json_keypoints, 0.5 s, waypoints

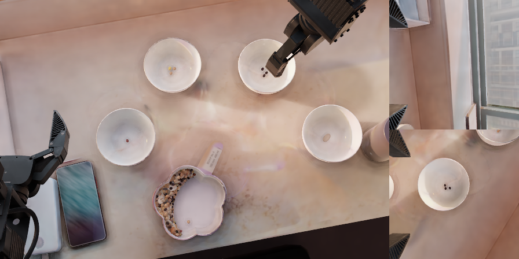R 509 -199 140, 0 0 -100, 50 -86 -1, 108. L 474 296 211, 94 -14 -31, -15 -99 -1, 108. Camera 208 54 998, 22 -4 -98, -18 -98 0
{"right": {"points": [509.1, -199.2, 260.1, 476.7, -143.4, 140.4, 540.9, -254.0, 139.8]}, "left": {"points": [361.0, 312.9, 248.7, 464.1, 232.9, 210.3, 483.5, 359.5, 212.2]}}

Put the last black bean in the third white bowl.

{"done": true}
